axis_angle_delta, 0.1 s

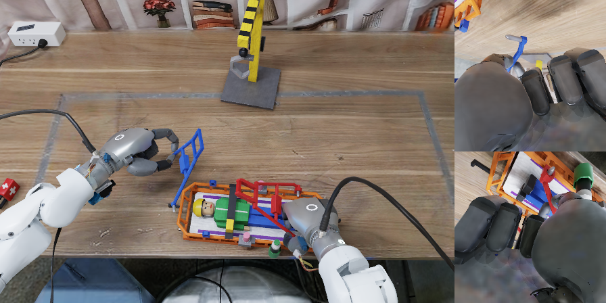R 322 -95 72, 4 11 -99, -99 16 -2, 2, tips -29 -163 221, -27 -173 223, -10 -145 132, 11 -149 125, 27 -153 115. L 501 146 109, 11 -71 -70, 99 -1 16, 5, tips -22 158 229, -24 170 229, -4 146 139, 19 148 135, 33 153 123. Camera 38 34 879, 52 -1 -86, -2 -100 0

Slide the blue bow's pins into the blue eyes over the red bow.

right position: 0.0 0.0 0.0; gripper: 0.0; thumb: 0.0 0.0 0.0; index: 0.0 0.0 0.0; middle: 0.0 0.0 0.0; little: 0.0 0.0 0.0
left position: -0.5 -5.5 1.2; rotation: -0.55 -0.48 -0.68 12.6; gripper: 0.0; middle: 0.0 0.0 0.0; little: 0.0 0.0 0.0
